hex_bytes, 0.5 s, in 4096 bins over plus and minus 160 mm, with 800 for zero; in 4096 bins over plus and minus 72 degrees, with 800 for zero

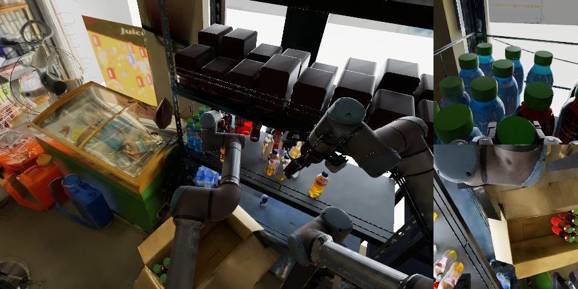R 274 621 546, -14 96 23, -84 1 -55, 88. L 17 829 1166, 19 51 84, 97 3 -24, 41. Camera 1055, 0 67 74, 100 0 0

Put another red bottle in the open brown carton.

80080080080080080000082F85E7407A981E847FB1
